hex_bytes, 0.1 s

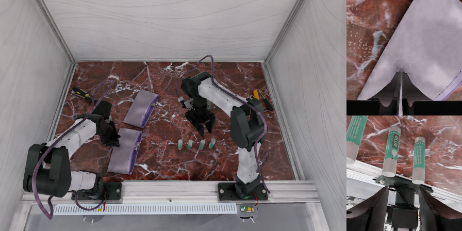R 147 830 403, 9 96 -27, 82 8 57, 36. L -246 904 379, 11 97 22, 91 -19 36, 0. Camera 941, 1 86 50, 100 -1 0

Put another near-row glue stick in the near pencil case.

7F880C8297FC7D780F973800800800800800800FFF
